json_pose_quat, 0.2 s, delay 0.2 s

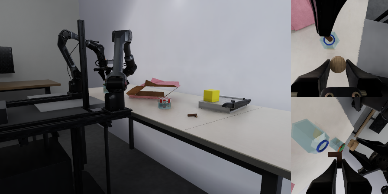R 227 128 133, 0 90 -43, -54 36 76, 11. L 185 199 139, 5 -34 -94, -99 -15 0, 33. Camera -471 -1174 271, 58 79 -18, 80 -60 -1
{"right": {"position": [0.227, 0.128, 0.133], "rotation": [0.149, -0.239, 0.810, 0.515], "gripper": 0.011}, "left": {"position": [0.185, 0.199, 0.139], "rotation": [0.114, 0.746, -0.643, 0.132], "gripper": 0.033}}

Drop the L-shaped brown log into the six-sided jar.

{"right": {"position": [0.223, 0.131, 0.125], "rotation": [0.148, -0.251, 0.802, 0.521], "gripper": 0.001}, "left": {"gripper": 0.000}}
